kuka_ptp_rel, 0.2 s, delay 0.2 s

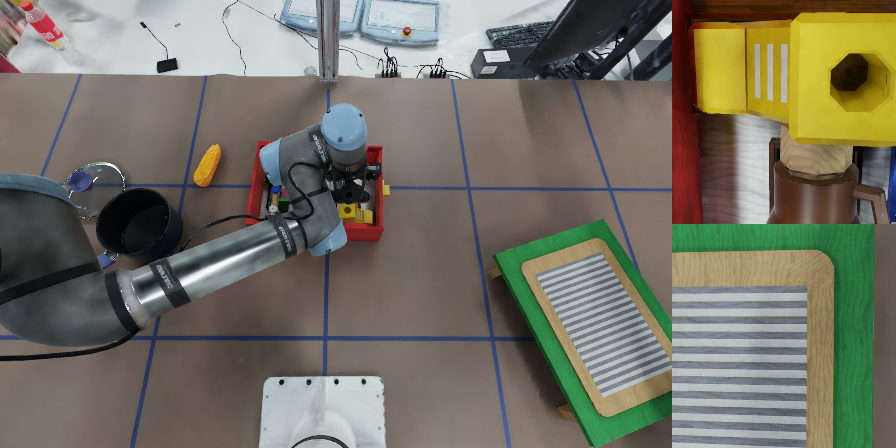R joints 77 -125 130 -82 138 1, 265 -674 252, -3 8 -100, 30 -95 -8, 43. L joints -33 -157 -49 -116 -105 112, 595 -77 50, 20 -12 -97, 4 99 -11, 62. Camera 188 -20 788, 36 -1 -93, 0 -100 1

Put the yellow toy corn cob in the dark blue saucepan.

R: GRIP(43.6)
L: PTP_REL {A1 -0.35, A2 0.21, A3 -1.90, A4 1.75, A5 -0.28, A6 0.22}
L: GRIP(62.4)
